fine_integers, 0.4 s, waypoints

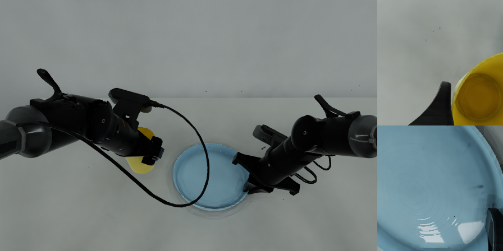R 322 -87 22, 11 32 -94, -33 -88 -34, 4. L 366 153 105, 44 -18 -88, -38 -93 0, 70. Camera 2 43 562, 69 1 -73, 1 -100 -1
32197,-8654,2191,-27535,4891,-700,362,36607,15296,10466,29025,-5719,7262,7038

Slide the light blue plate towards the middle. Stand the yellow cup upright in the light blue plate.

32178,-8660,2171,-27536,4895,-695,2570,36501,14327,10425,28954,-5943,7227,2952
